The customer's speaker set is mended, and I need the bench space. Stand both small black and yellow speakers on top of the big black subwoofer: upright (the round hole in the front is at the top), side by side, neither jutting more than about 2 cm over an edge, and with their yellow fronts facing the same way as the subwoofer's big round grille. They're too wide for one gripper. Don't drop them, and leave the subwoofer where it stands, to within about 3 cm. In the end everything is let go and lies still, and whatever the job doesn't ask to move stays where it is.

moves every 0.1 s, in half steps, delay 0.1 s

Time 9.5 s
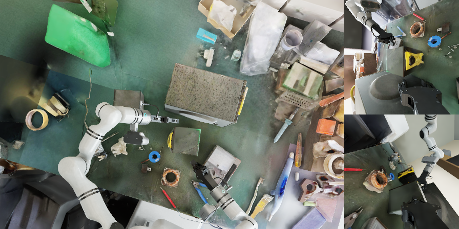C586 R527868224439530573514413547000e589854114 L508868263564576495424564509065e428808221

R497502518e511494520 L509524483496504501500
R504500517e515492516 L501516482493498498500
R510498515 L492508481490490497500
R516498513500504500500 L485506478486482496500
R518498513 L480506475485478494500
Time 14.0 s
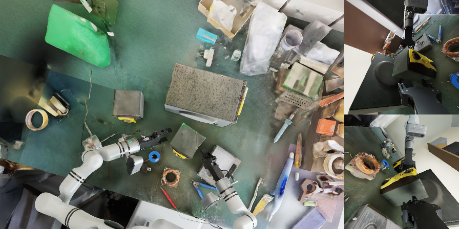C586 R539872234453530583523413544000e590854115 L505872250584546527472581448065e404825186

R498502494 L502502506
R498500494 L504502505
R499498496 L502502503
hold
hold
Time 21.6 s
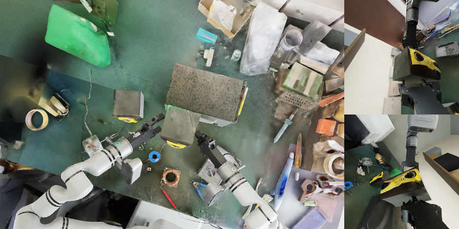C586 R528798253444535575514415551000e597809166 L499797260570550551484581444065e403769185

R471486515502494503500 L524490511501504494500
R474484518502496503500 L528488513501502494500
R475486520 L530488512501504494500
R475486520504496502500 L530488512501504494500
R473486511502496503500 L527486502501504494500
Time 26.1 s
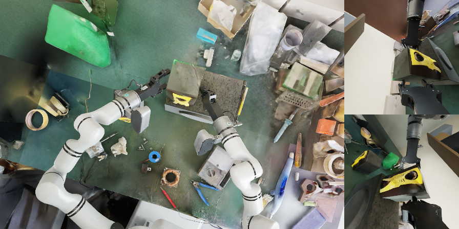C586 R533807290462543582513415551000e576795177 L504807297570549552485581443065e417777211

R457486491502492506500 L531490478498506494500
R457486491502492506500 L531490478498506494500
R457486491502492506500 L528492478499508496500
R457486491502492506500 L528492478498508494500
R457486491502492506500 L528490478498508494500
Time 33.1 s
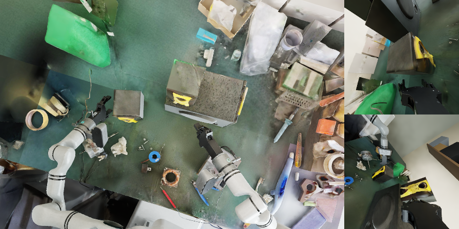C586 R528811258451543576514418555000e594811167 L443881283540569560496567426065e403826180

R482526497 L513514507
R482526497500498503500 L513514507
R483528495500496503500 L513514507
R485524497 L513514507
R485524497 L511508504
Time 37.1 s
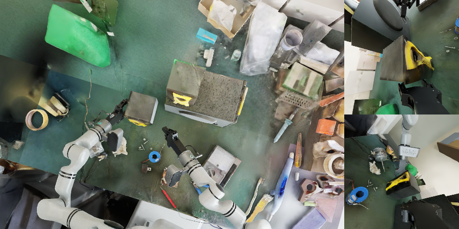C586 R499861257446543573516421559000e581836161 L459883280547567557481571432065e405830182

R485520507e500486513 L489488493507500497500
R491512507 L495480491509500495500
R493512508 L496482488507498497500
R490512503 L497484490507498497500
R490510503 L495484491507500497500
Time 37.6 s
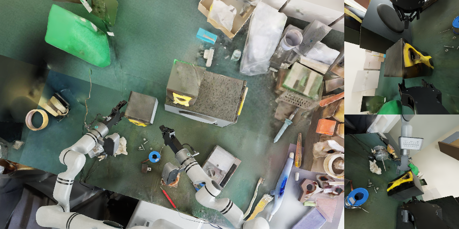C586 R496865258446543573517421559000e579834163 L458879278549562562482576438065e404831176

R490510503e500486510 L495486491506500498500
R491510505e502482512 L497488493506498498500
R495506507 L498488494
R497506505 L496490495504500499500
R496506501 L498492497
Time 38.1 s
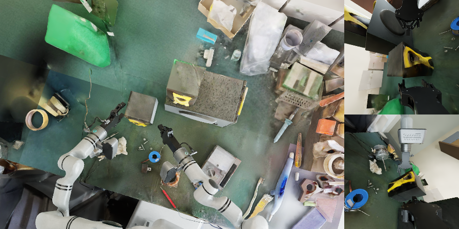C586 R495868259446543573516421559000e579833164 L457876276549558565483580442065e404832171

R496504501 L499494496503498498500
R496504501e502488509 L499492496505498496500
R496506501e503484510 L496494495
R498502504 L498494497503500498500
R501502504 L500492497504500499500
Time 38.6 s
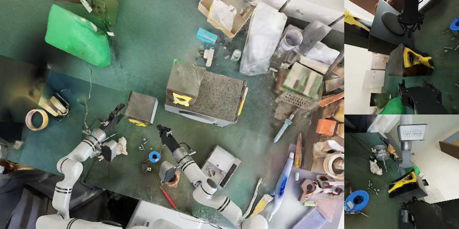C586 R494869259446543572516421559000e579832165 L457875275550555567484582445065e404832168

R497502502 L499494498503498498500
R497502502 L498494497504500499500
R496504501 L498494497
R496504501 L498494497503500498500
R496504501e501488507 L499494498505498496500
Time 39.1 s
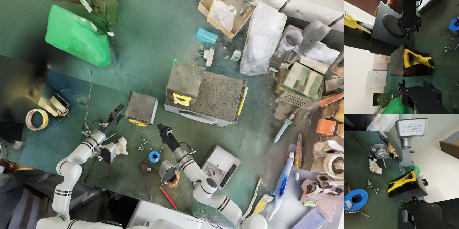C586 R494869260446542573517421559000e578831166 L456873274551553568484583447065e405833166

R497504500e502486509 L498496497
R500500503 L499494496504500499500
R500502503 L499492498
R497502502 L499494498503500498500
R497502502 L499494498
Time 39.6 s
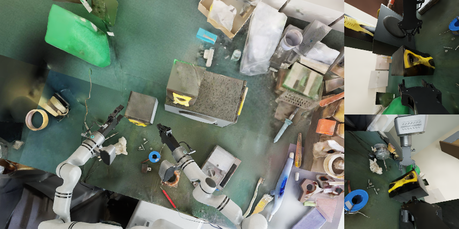C586 R494870260446543573516421559000e578830166 L456872273551550570485585450065e405834164

R496502501
R497502500
hold
hold
R496504508 L501500504
R497506518 L503500510
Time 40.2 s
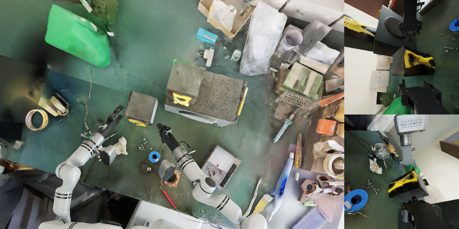C586 R493870262446542573516420558000e577829167 L456872274551549570486586450065e406834164

R496506521 L506500513500498500500
R493504521 L507500512
R494504518500498500500 L507500509
R494504518 L506500508501498502500
R496502511 L502500506
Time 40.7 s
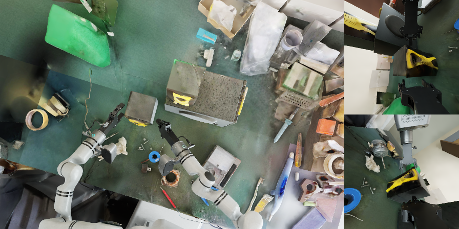C586 R492872266445543572516421559000e574826170 L457872276550549571487585450065e406835165

R496500511 L507500505
R493502511e489480512 L509500505
R490504510 L512500506
R492500509 L511500504
R496500508 L510500503
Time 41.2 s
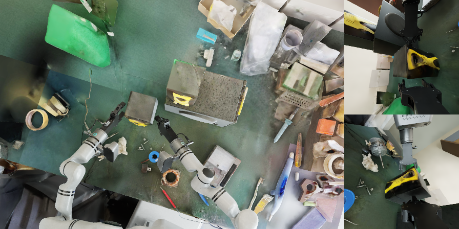C586 R492873269446543572516420558000e571822172 L459872277550549571487586450065e406835166

R491500502500498500500 L510500500
R490498500 L510498500
R490498500 L512498498
R493500501 L507498499
R494498499501498502500 L509500498499502498500
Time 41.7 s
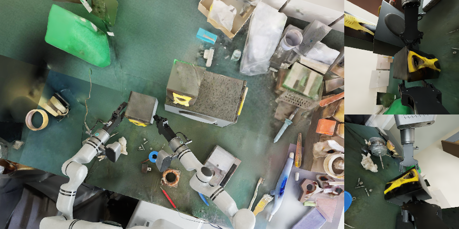C586 R490873269445543572515420558000e570821173 L460872277549549572487586450065e406835167

R493496498 L510500497
R493498498 L513500497
R494498499 L515500496
R493500498 L516500495500504497500
R492498496500498503500 L516498495
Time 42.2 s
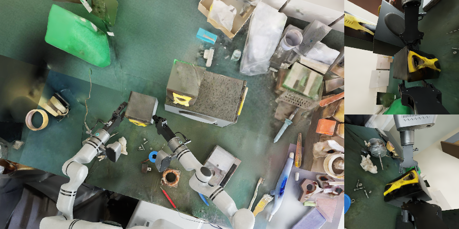C586 R489872269445542572515420558000e569821173 L460872277549549572487586450065e407835167

R492498496 L518500493
R489496496 L519500492
R488496494 L521498491
R485496494 L524498491498506497500
R481494492 L524498491498506497500
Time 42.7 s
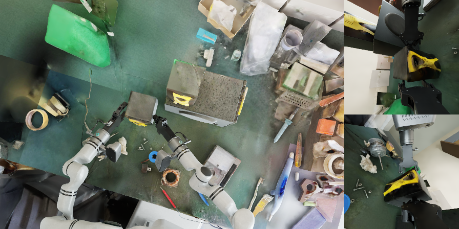C586 R489872269445542572516420558000e569821173 L460872277549549572487586450065e407836166

R481494492 L525498490498506497500
R481494492501494502500 L527498489498506497500
R480494491501494502500 L525498490498506497500
R480494491 L525500490498506497500
R481494489 L525498490498506497500
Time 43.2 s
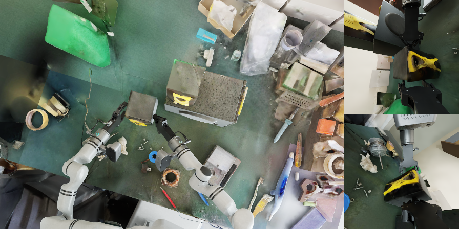C586 R489872270445542572515420558000e569820174 L460872277549549572487586450065e407836167

R481494489 L525498490498506497500
R481494489 L525500490498506497500
R480494491 L525498490498506497500
R480494491 L525498490498506497500
R473492488501494504500 L531498488499508496500
R467490488502494506500 L537496486499508496500
R462476484502494506500 L539484484498508494500
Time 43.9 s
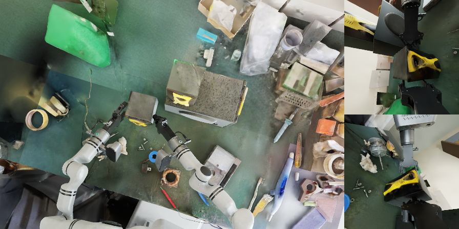C586 R489872270445542572515420558000e569820173 L460872277549549572487586450065e406835166

R461466480502492506500 L541472480498508494500
R457448475502492506500 L535458477499508496500
R455436472503492507500 L532448477501508494500
R451422467503490507500 L527432473501510494500
R453412466503490507500e515466509 L526422469499510493500
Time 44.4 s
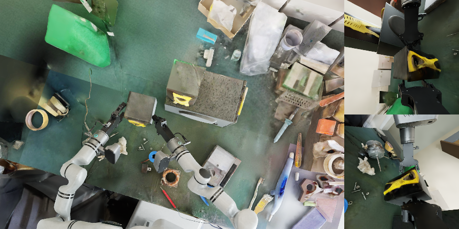C586 R488865268446543572515420558000e571818174 L459864275549550572486586450065e403831166

R453396466502492506500 L525408467499508493500
R453388463504492505500 L524402466498508494500
R453384463504490505500 L524396466499508496500
R454386462504490505500 L524398466499508496500
R457386462502492506500 L525398467501508494500
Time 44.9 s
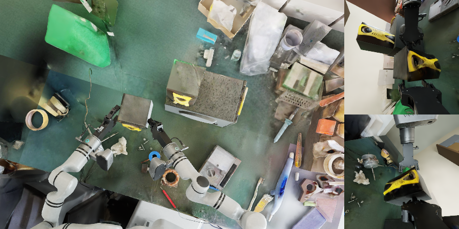C586 R485842263446543573515420558000e575806176 L456841270548550572487586450065e397817165

R460388463502492506500 L526400469501508494500
R463388463502492503500e494446502 L531400468499508496500
R467388462502492503500e493448501 L532398467499508496500
R476390460501494504500 L541400465499508496500
R483390460502494503500 L547402463499508496500
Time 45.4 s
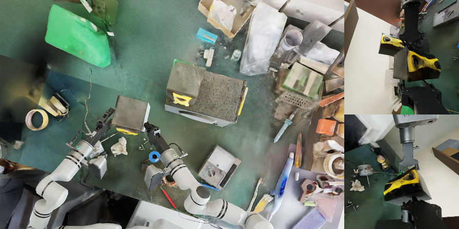C586 R485815258448543573516420558000e576790176 L456815264548549573487586450065e394801165

R495396458502494503500 L557406462499508496500
R502404455501494502500 L566414460499508496500
R506420457 L570430462500508497500
R508432458502496503500 L571440464500508497500
R504450463 L566456468500508497500
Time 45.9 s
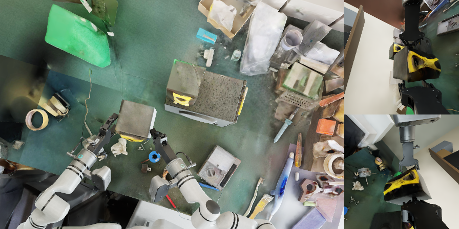C586 R493799252450544575516420558000e580779173 L464799259547550573488586450065e394788168

R499458467501494502500e514490492 L562464471502508496500
R484474474501492504500e504500499 L548480477500510497500
R474484480499492506500 L537488483500510497500
R469488484502492506500 L532492485499508496500
R470484485502492506500 L532490485499508493500
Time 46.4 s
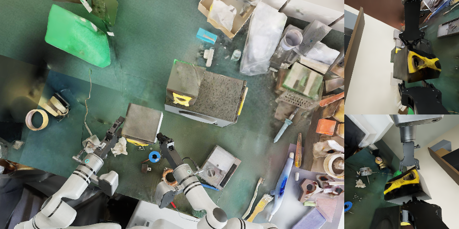C586 R497796250452545575516420559000e583777171 L467795257546550573487586450065e395783169

R469484484504490505500 L532490485501510494500
R468486485502492506500 L530490486501510494500
R469484487502492506500 L530490486501508494500
R469484487504492505500 L530490486501508494500
R469484487504492505500 L530488486501508494500
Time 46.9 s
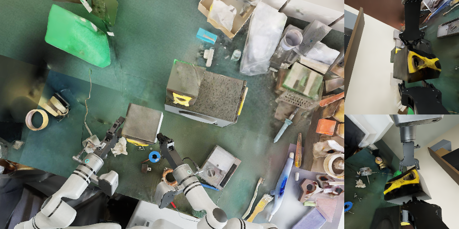C586 R497796250452546575516420559000e583777171 L468796257546550573487585450065e395783169

R469484487504490505500 L530488486501508494500
R468484485504490505500 L530490486501508494500
R468484485502492506500 L531490488501508494500
R469484487501492507500 L531488488501508494500
R478478482502492506500 L540482483501508494500
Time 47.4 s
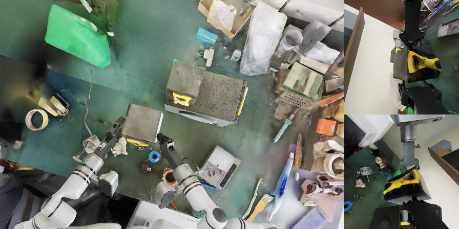C586 R497796250452546575515420558000e584776170 L468795257546550573487585449065e395782170

R487472477502492506500 L548476480501510494500
R492470473502492506500 L552474476501510494500
R494472474502492506500 L554476475501510494500
R494472474501494504500 L555476476501510494500
R493474475501494504500 L554478478501510494500
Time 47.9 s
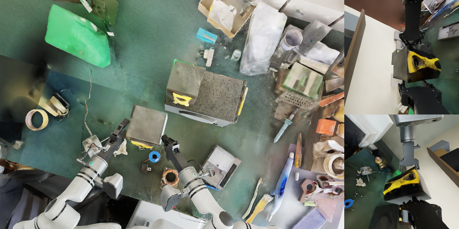C586 R502792247452546575516420558000e587775168 L473792255547550573487585449065e397779172

R491474476501494504500 L554478478501510494500
R494476477501492504500 L555478476501510494500
R496476475501492504500 L557476475502510496500
R496476475501494504500 L557478475502510496500
R497476477501494504500 L558478477502510496500
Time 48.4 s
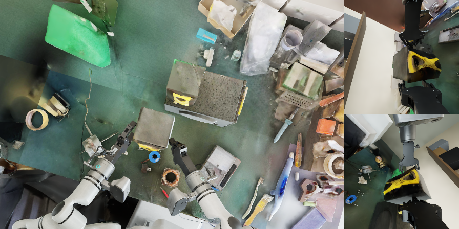C586 R508789245454547575516421559000e590773166 L479789253547550572487585449065e398774174

R493478478502492506500 L554478478502510496500
R493478478502494506500 L552478479502510496500
R494478479501494504500 L555478479501510494500
R497476480501494504500 L558478479501510494500
R498476481501494504500 L559476478502510496500
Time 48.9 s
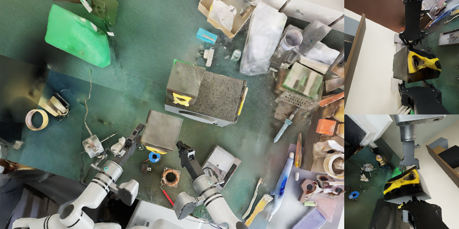C586 R515787243455548576516421559000e595772162 L486788251548551571487584448065e401768177

R498476481502494506500 L559474478503510495500
R498476481502494506500 L559474478503510495500
R495478481502494503500 L555476479503510495500
R493480482502494503500 L556478481503510495500
R496480483502494506500e509506495 L558476479503510495500
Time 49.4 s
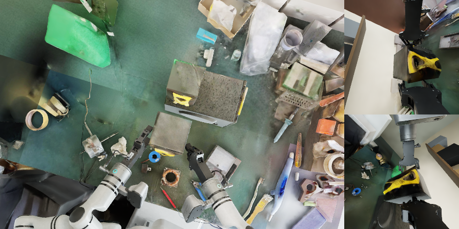C586 R520786241457548576516421559000e598772160 L491786249548552571487584448065e405764180

R499480483502494506500 L561476480503510495500
R499480486501494504500 L561476480503512495500
R499480486502494503500 L562476478503512495500
R500478487501494504500 L563472480503510495500
R498480488501494504500 L561474480503510495500
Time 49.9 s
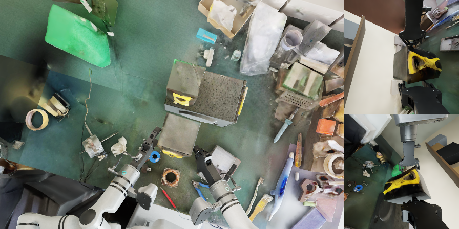C586 R527784240458549576516421560000e601772157 L498785248547552571487584447065e409758182

R497482487502496506500 L561476480503512495500
R498482488502496506500 L562476481503512495500
R501480492502494503500 L565476482505512493500
R501482492502494503500 L565476482505510493500
R501482492502496506500 L566476480503512495500
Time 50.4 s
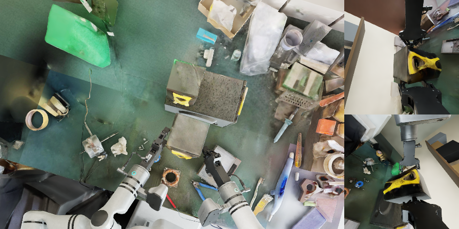C586 R535783240460550577516421560000e604772154 L506784248547552571486584447065e416753185

R501482492501496504500 L566476480503512495500
R498482491501494504500 L563476480503512495500
R498484494502494506500 L565478482505512493500
R499486498504496505500 L564478484504512492500
R500486500502496503500 L566480486503512495500
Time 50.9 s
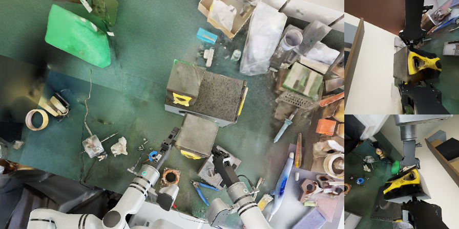C586 R541783240462551577517422560000e606773152 L512783249547552571486584448065e422749187

R500484500502494503500 L567478485502512493500
R502486499501496504500 L569480483502512493500
R499486498502496506500 L567482485502512493500
R495486497502494506500 L564482484503512495500
R493486501502494506500 L564484487503510495500
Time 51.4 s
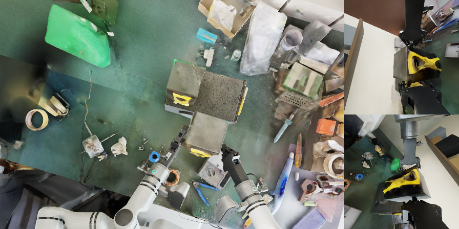C586 R548783242465552578517422560000e607774151 L519783250546553571485584447065e429745190

R492488506502494506500 L565484492502510493500
R493490508501494504500 L565486492502512493500
R492490506501494504500 L565486492502512493500
R491492507502494506500 L565486492503512495500
R491492507504494505500 L565488492503510495500
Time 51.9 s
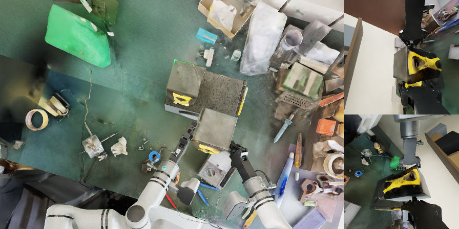C586 R554784244467553578517422560000e608775151 L525784253545553572485584447065e435743191

R488490507504492505500 L561486490502510493500
R484488512504492505500 L561486493504512492500
R482492517502494506500 L559488497504512492500
R482494517502494506500 L560490498503512495500
R482492517504492505500 L560490498503510495500
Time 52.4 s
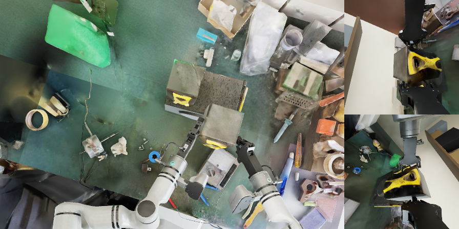C586 R560785248468553578517422560000e608776151 L530785257544553572485584448065e441741193

R482492519504492505500 L561490500502510493500
R482494519505494506500 L562492497502512493500
R478492515505494506500 L558488492502512493500
R476494514504492505500 L556490493502512493500
R475494520504492505500 L557492498502512493500
